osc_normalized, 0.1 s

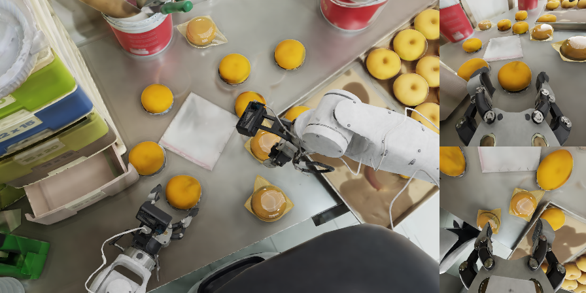R 380 -202 112, 22 22 -95, 61 -79 -5, 90. L 376 51 51, 58 -79 -22, -82 -57 -11, 90. Camera 197 23 1001, 26 -12 -96, -42 -91 0

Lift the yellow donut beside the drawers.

[0.000, 0.000, 0.000, 0.000, 0.000, 0.000, -0.50, 0.014, -0.014, -0.023, 0.000, 0.000, 0.000, -0.50]
